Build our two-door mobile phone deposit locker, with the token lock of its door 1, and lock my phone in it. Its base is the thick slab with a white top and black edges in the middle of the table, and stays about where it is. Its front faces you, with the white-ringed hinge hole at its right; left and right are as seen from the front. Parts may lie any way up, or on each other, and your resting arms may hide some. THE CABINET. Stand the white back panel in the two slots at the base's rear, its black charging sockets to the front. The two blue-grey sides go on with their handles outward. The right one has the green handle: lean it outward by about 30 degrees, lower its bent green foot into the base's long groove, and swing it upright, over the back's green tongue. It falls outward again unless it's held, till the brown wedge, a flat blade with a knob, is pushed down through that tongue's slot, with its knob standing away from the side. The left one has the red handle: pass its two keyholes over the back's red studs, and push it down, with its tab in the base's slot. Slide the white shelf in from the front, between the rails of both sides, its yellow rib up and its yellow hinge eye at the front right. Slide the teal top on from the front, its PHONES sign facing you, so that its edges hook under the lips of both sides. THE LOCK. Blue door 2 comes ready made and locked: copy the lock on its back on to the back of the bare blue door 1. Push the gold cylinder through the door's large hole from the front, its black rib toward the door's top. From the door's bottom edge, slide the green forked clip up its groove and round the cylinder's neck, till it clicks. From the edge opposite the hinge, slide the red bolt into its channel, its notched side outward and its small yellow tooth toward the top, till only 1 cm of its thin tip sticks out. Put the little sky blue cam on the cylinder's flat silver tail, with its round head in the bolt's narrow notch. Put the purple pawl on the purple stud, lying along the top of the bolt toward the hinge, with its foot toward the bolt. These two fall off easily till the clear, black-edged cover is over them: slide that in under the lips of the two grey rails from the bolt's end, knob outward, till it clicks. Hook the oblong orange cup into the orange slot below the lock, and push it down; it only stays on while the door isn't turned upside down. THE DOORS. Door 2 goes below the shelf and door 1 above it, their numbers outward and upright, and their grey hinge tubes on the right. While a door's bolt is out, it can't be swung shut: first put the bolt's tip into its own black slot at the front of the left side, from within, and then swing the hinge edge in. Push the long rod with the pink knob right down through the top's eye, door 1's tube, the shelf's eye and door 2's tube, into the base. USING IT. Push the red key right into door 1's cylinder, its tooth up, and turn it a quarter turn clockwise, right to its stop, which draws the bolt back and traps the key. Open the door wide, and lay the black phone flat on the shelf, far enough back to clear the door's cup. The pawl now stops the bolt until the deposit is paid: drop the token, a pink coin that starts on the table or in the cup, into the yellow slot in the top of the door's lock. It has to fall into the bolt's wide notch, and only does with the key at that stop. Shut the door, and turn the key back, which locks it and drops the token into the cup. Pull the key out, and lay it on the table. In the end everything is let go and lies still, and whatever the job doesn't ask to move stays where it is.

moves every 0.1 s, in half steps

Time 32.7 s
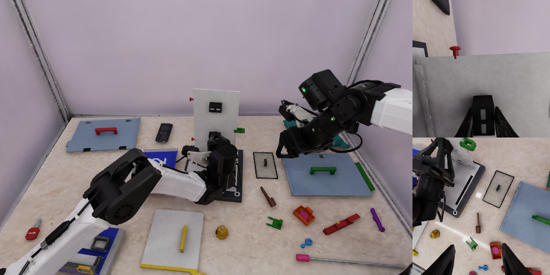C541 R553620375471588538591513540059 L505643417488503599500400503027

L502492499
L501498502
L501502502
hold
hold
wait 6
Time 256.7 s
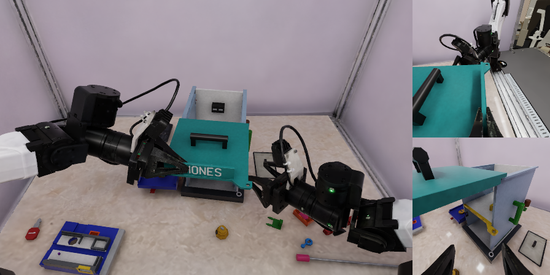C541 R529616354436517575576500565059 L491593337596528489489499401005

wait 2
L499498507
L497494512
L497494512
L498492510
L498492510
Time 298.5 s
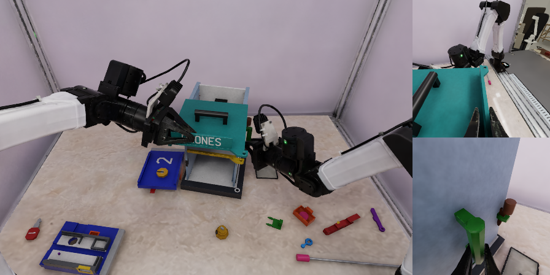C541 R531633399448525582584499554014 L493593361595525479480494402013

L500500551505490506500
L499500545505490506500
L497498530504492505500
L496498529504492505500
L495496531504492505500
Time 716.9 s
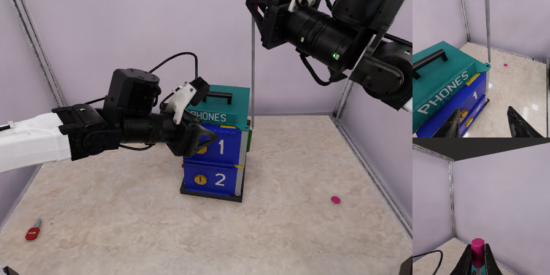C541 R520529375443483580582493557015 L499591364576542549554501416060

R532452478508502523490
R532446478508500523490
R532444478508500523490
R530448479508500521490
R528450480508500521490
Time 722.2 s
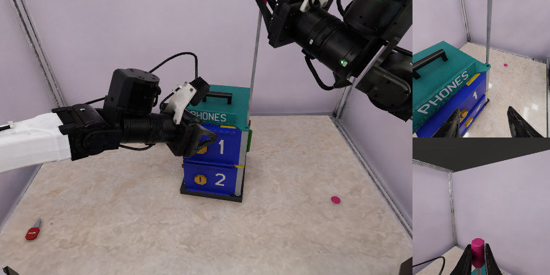C541 R523527373446475580583499556015 L499591364576542549554501416060

R499514498
R503508496
R507504497
R507504497
R507504497
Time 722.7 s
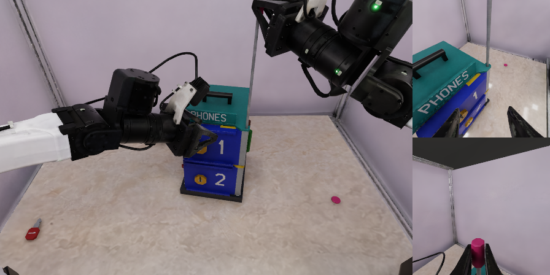C541 R522530373446475580583499556015 L499591364576542549554501416060

R505506497
R505508497
R504510498
R504512498
R502510499
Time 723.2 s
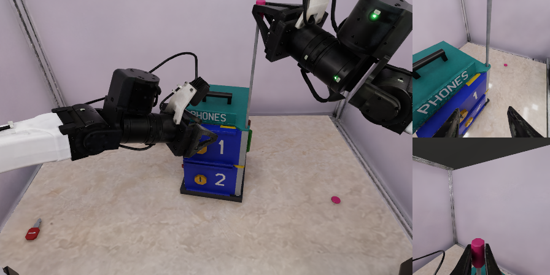C541 R523532372446474580583499556015 L499591364576542549554501416060

R502506499
R504498498
R505496497
R505498497
R505496497
R505496497
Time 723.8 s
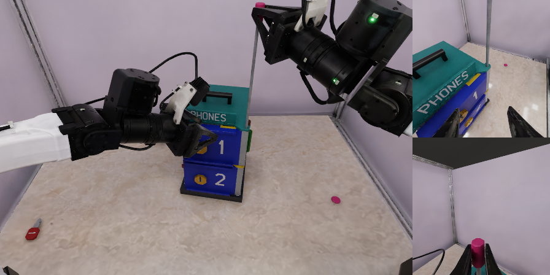C541 R523533372446475580583499556015 L499591364576542549554501416060

R504496498
R504498498
hold
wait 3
R501500502500500500509
hold
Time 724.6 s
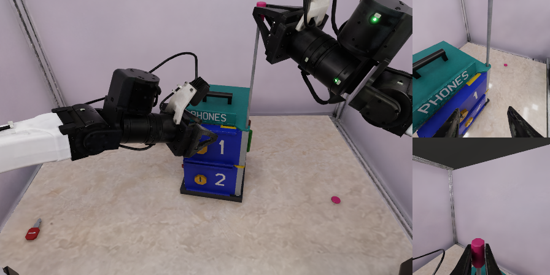C541 R523533372446474580583499556015 L499591364576542549554501416060

hold
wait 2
R498516501
R498530501
R498544501
R497548504
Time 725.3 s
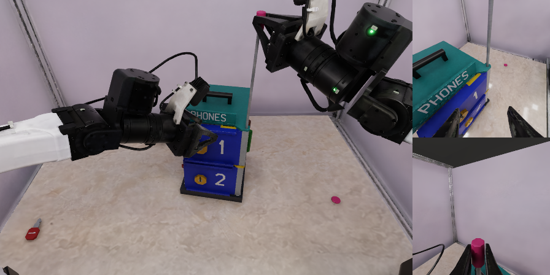C541 R523538372446475580583499556016 L499591364576542549554501416060

R497548504
R497542504
R500538500
R500534500503500505500
R503532501503500507500
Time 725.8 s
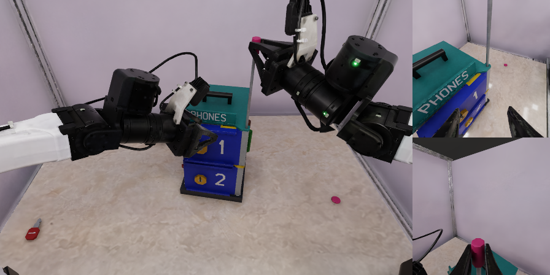C541 R523549372445477580583498556016 L499591364576542549554501416060

R503532501503500507500
R502532499505500506500
R503528501505500506500
R503520501505500506500
R503510501503500507500
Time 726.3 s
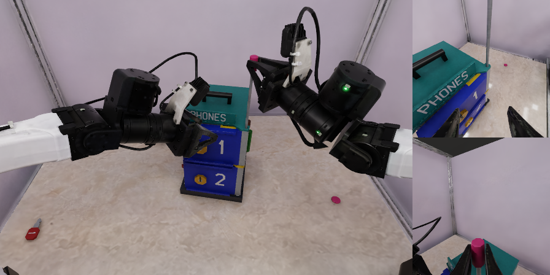C541 R523557372445477580583498556016 L499591364576542549554501416060

R503506501503500507500
R503508501503500505500
R501514502
R501516502
R501516502
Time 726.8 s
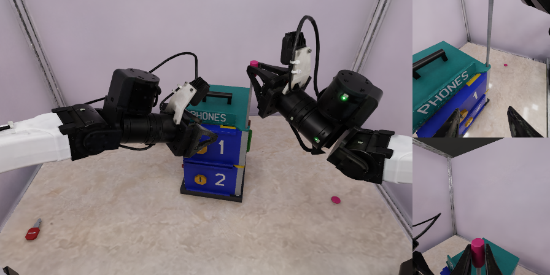C541 R523559372446475580583498556016 L499591364576542549554501416060

R501516502
R500516504
R498522505
R496528506
R496530506
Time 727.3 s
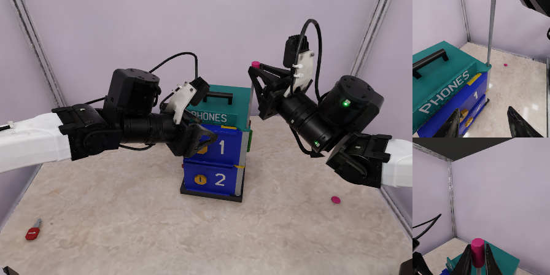C541 R524560371446471579583499556016 L499591364576542549554501416060

R494530507
R493530510494500496500
R493530510493500494500
R492530511493500494500
R492528511493500494500
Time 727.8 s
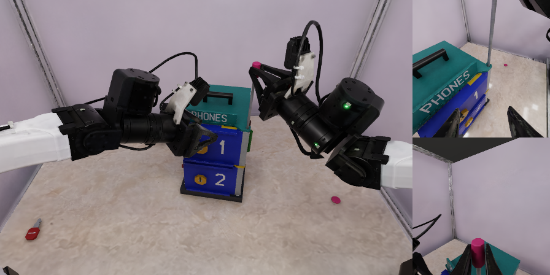C541 R524560371447470579583499556016 L499591364576542549554501416060

R493528508493500494500
R493526508494498496500
R493522508494498496500
R492518506494498496500
R491518504496500495500
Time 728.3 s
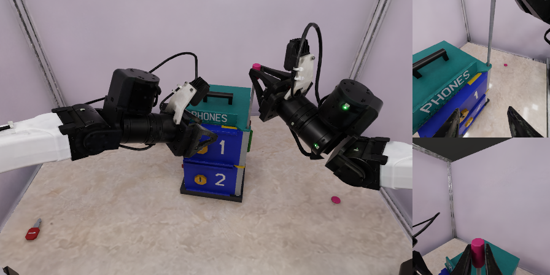C541 R524561372447471580583500555016 L499591364576542549554501416060

R491516504496500495500
R491516504496500495500
R493516503496498495500
R494514501496498495500
R501494497
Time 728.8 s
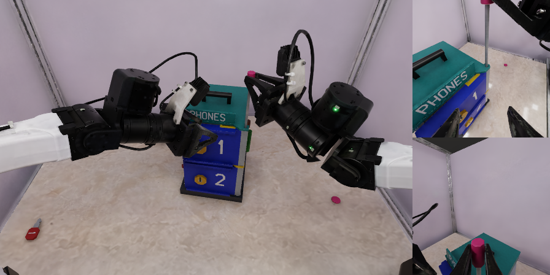C541 R523566373446477581583499556016 L499591364576542549554501416060

R506480493506500504500
R506480493506500504500
R506480493506500504500
R506494495506500504500
R506508495506500504500
R506522495506500504500
R505522496507500506500
R505514496509500509500
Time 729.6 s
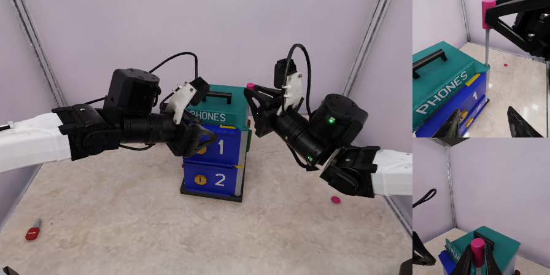C541 R523573373445480581583498556016 L499591364576542549554501416060

R503510496511500508500
R503508496511500510500
R505508497511500510500
R505508497511500510500
R504512498511500510500
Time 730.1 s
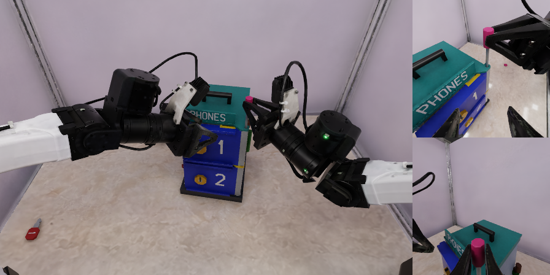C541 R523581372445480581583499556016 L499591364576542549554501416060

R504510498511502510500
R504508498511502508500
R504502498511502508500
R504498498508500507500
R504496498508500507500
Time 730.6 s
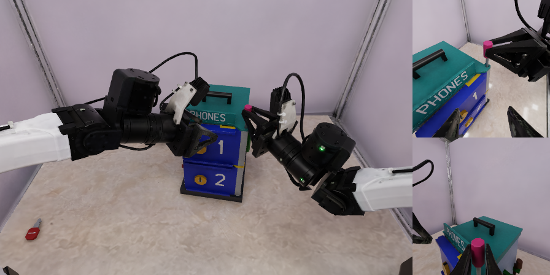C541 R523586372445478581583499556016 L499591364576542549554501416060

R504498498508500507500
R502502499508500507500
R502504499507500506500
R502502499507500506500
R503502501507502506500
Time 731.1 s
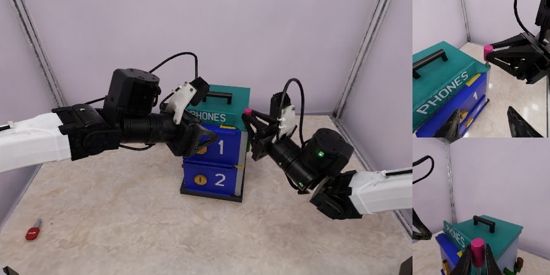C541 R523588372445477580583499556016 L499591364576542549554501416060

R503506501506502504500
R503508501504502505500
R502508499504500505500
R502510499504500505500
R503504501504500505500
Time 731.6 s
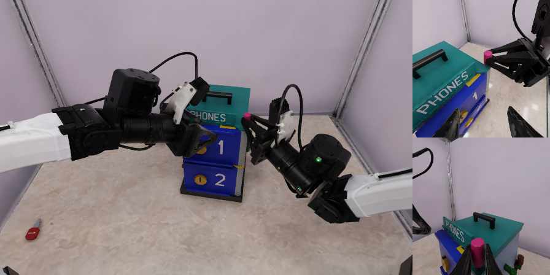C541 R523592372445477580583499556016 L499591364576542549554501416060

R503498501504500505500
R503492501506500504500
R503492501506500504500
R503492501504500505500
R503490501504500505500
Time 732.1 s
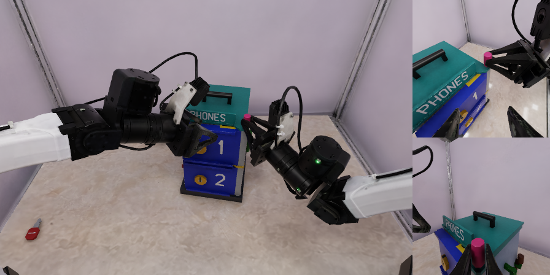C541 R523592372445476580583499556016 L499591364576542549554501416060

R502490499504500505500
R502490499
R502490499
R502490499
R502490499
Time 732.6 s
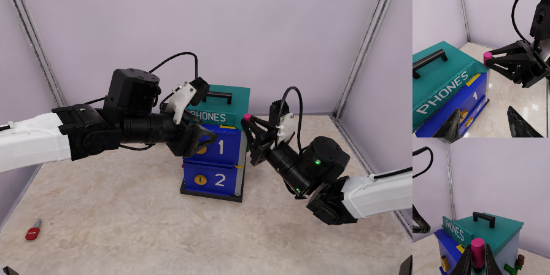C541 R523592373445475580583499556016 L499591364576542549554501416060

R502492499
R502492499
R502492499
R502492499
R502496499
R502500499
R502504499
R499508498
R499506498
R499506498
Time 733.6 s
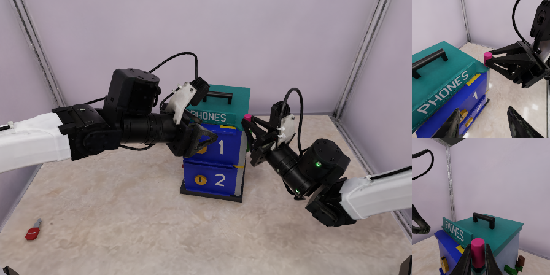C541 R523592372446473580583500556016 L499591364576542549554501416060

R499508498
R497508499
R498506501
R498506501
R498506501
R498506501
R498506501
R498506501
R498506501
R498506501
R498506501
R498506501
R498506501
R500506500
R501506502
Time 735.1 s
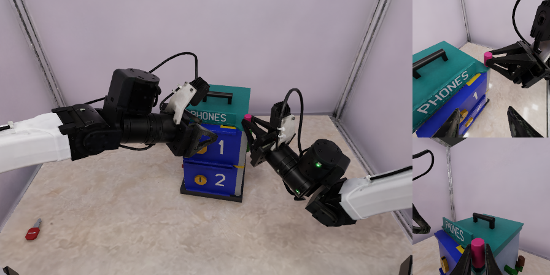C541 R523592372446473580583500556016 L499591364576542549554501416060

R500504500499500498490
R500500500500500500490
hold
hold
R500500500500500500514
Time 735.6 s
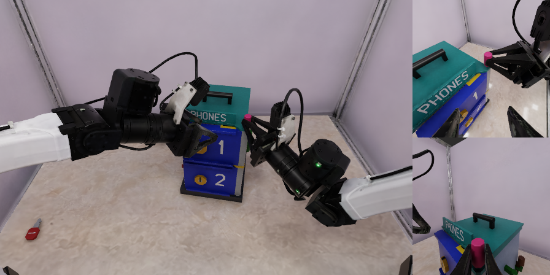C541 R523592372446473580583500556015 L499591364576542549554501416060

R500500500500500500514
R500500500500500500512
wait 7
R506480493
R509460487497500499500
R508458489487500491500
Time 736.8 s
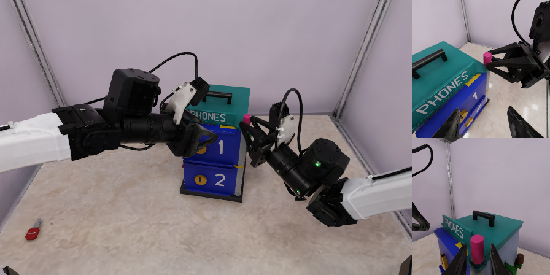C541 R524593372445476580583499556027 L499591364576542549554501416060

R508452489479500488500
R500458496469498481500
R492472502460500477500
R492486506455500470500
R495498504452500467500
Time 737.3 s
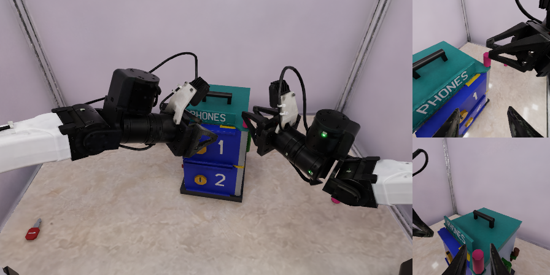C541 R523586372443497582582499557027 L499591364576542549554501416060

R498502501451500466500
R504502498450502468500
R506498495450502468500
R506500495450502468500
R503508496449500467472
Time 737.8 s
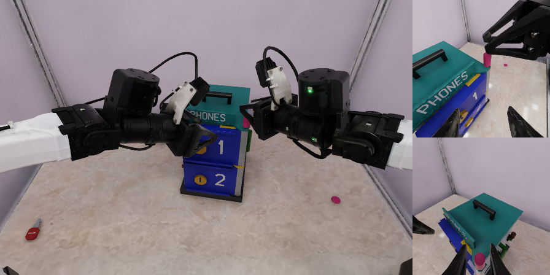C541 R522583373446528579582498557021 L499591364576542549554501416060

R504516494448500465472
R510516493451500466485
R514510491452500469500
R516508488462500476500
R516504486469500481500
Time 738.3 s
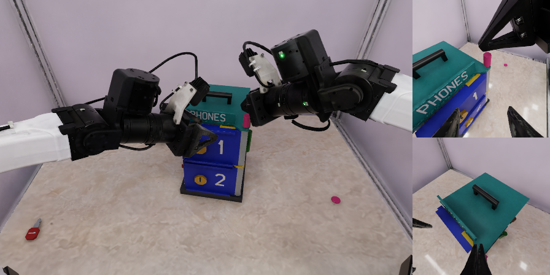C541 R521584374454557568582497558000 L499591364576542549554501416060

R516510486479500488500
R513506490487500495500
R509504496494502501500
R506500499
R503502501
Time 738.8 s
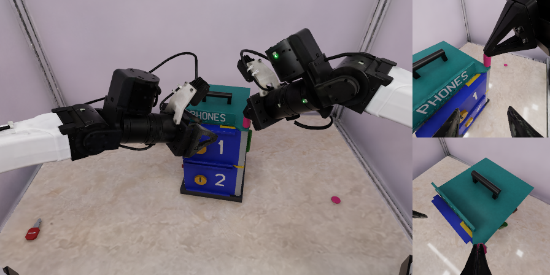C541 R522587372457564563581497558000 L499591364576542549554501416060

R503506501
R504510498
R505510497
R507514497
R507518497
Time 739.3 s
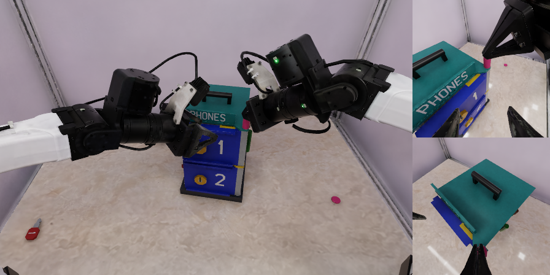C541 R522588373455562565581498558000 L499591364576542549554501416060

R507518497
R507518497
R507518497494500496500
R509520496494500496500
R509518496494500496500
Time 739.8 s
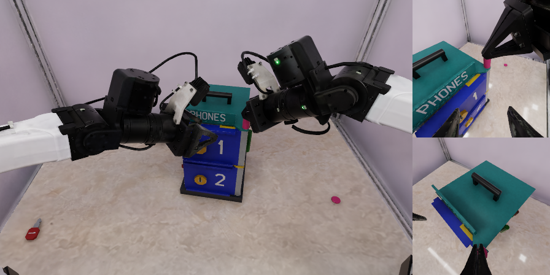C541 R521588373454560565581499558000 L499591364576542549554501416060

R509518496494502496500
R509518496493502494500
R509518496495502494500
R509518496495500494500
R507516497495500494500
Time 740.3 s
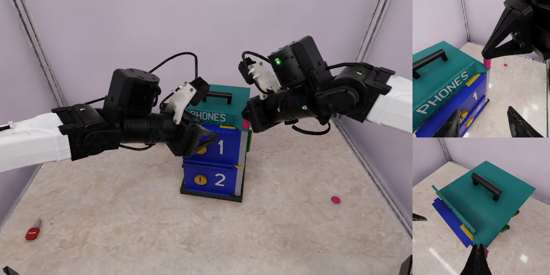C541 R522588373454560565582500558000 L499591364576542549554501416060

R507514497496500495500
R505514497496500495500
R505514497496500495500
R505514497496500495500
R505514497497500495500
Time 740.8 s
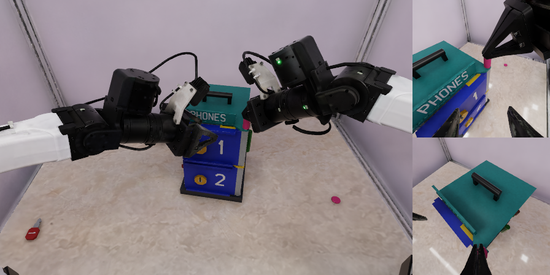C541 R522588373454561565581500558000 L499591364576542549554501416060

R505514497497500495500
R504514498
R504514498
R503514496
R503514496
R504514498
R505492497497502495500 L477492493506500504486
R507472497497502493500 L454482486512500507486
R513460490501500493500 L425484486514498511490
R516448486507498497500 L405488490515494513500
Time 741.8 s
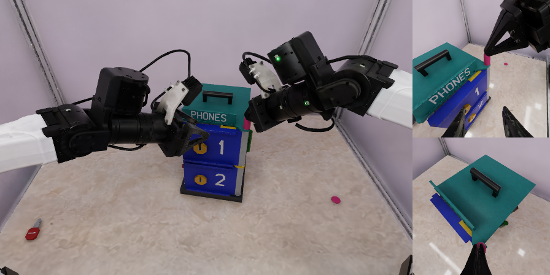C541 R523588372457565562582499558000 L494588362576540551554505416046

R517436485516496501500 L395500498511492515500
R521450466523492507500 L399522501504490518500
R522462448529488511500 L403538501499490521500
R514456440540486523500 L405546500496490520500
R489418463545486534500 L430542497494494516500
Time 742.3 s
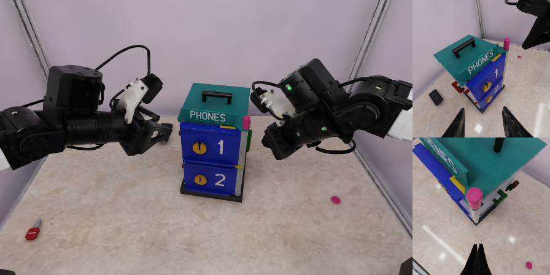C541 R534600360463573557578491562000 L474587363568542560561513422046

R467414482547488544500 L431544495493494514500
R453430493544490548500 L432544492490494511500
R450462488541488545500 L420554494488490512500
R451442494538490544500 L435544493489494510500
R440432504541492549540 L438544489489494510500
